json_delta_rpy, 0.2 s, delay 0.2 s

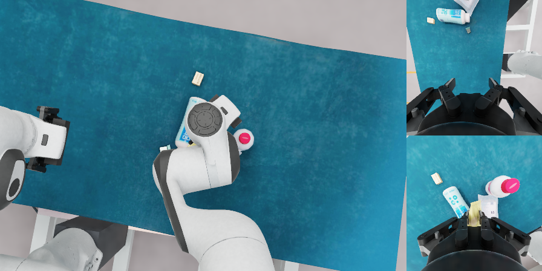R 410 -107 142, 0 -1 -100, -62 -78 1, 23. L 327 246 306, 1 0 -100, -100 3 -1, 85. Camera 317 -118 1198, 9 2 -100, 15 -99 0

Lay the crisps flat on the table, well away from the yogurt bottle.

{"right": {"position": {"x": -0.5, "y": -0.1, "z": -0.6}, "grip": 0.00}}
